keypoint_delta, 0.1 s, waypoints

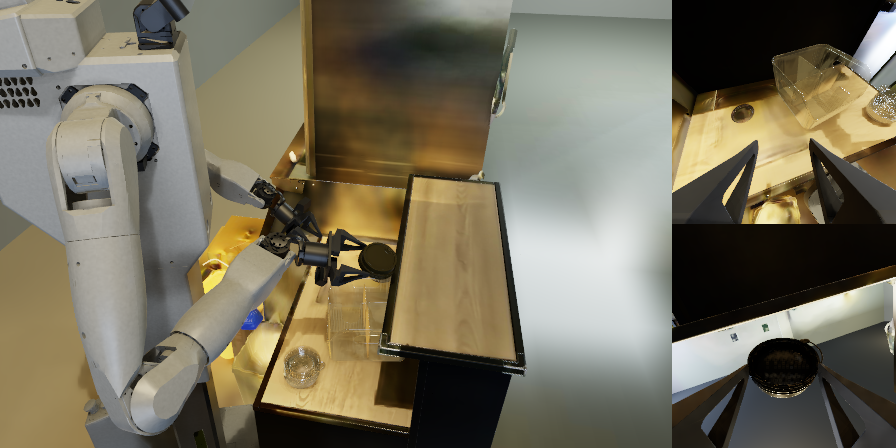R 66 766 965, 98 19 3, 3 -28 96, 80. L -69 951 1303, 75 51 -43, -50 0 -87, 60. Camera 1135, 0 56 83, 100 0 0

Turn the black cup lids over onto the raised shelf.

R552516516496474480506510478 L501498500501503505496504497
